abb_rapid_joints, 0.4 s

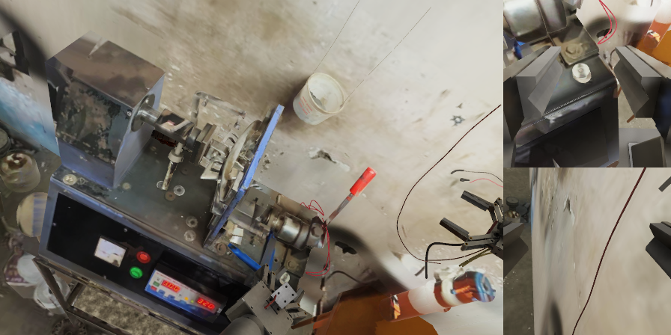R joints 14 -80 -70 -124 31 -15 -18, 250 -475 133, 92 0 -38, 14 -94 32, 82. L joints 24 66 -6 -91 -80 31 13, 364 -25 83, 0 -78 -62, -100 -2 1, 41. Camera 421 314 745, 22 -54 -81, -61 -72 31
T_ROB_R: MoveAbsJ [14.4,-79.9,-70.2,-123.8,30.6,-15.3,-17.9], vmax, fine, tool0;
T_ROB_R: g_MoveTo 81.7;
T_ROB_L: MoveAbsJ [23.6,66.1,-5.7,-90.5,-80.0,30.8,13.2], vmax, fine, tool0;
T_ROB_L: g_MoveTo 40.5;

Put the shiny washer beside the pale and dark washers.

T_ROB_L: MoveAbsJ [19.6,58.2,-9.7,-99.9,-82.1,36.3,10.2], vmax, fine, tool0;
T_ROB_L: g_MoveTo 50.1;
